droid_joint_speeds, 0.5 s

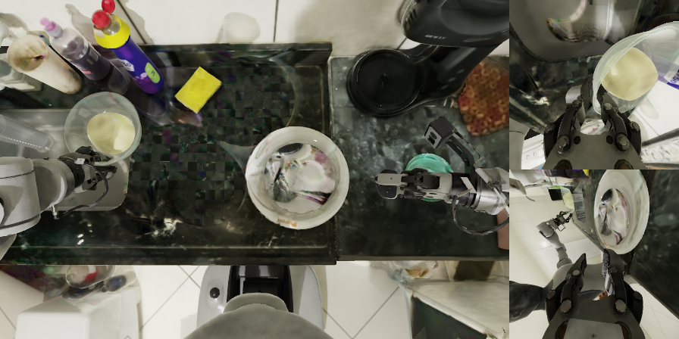R joints -1 0 10 -105 67 12 67, 362 -242 322, 16 90 -41, -8 -40 -91, 29. L joints 154 6 -171 -118 -156 53 68, 408 364 270, 37 0 -93, 93 1 37, 6. Camera 294 0 857, 17 3 -99, 1 -100 -3

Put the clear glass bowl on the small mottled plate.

[0.00, 0.00, 0.00, 0.00, 0.00, 0.00, 0.00, 0.76, -0.54, 0.24, 0.57, -0.06, 0.04, -0.07, -0.23, 1.00]
